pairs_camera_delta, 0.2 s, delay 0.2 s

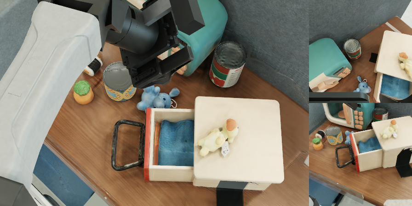R 6 -66 684, 62 15 77, 23 91 -36, 66. Camera 770, 0 -42 -91

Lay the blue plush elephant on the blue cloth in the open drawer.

position x=-25 y=+10 z=+46 rotation rx=-5.2 ry=+4.4 rz=+20.1 grip=-1
